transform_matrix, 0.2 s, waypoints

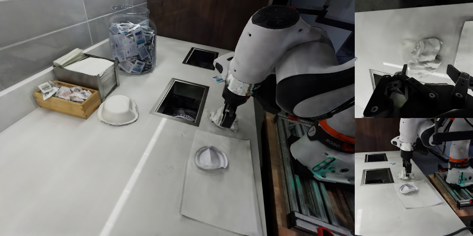R 331 25 49, 2 -36 -93, -7 93 -36, 88. Camera 379 516 416, 17 -73 -66, -94 -32 10
matrix: -0.997 -0.071 0.022 0.331 -0.074 0.929 -0.362 0.025 0.005 -0.362 -0.932 0.049; gripper: 0.088

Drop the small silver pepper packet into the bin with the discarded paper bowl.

matrix: -0.997 -0.075 0.029 0.330 -0.081 0.926 -0.369 0.016 0.001 -0.370 -0.929 0.034
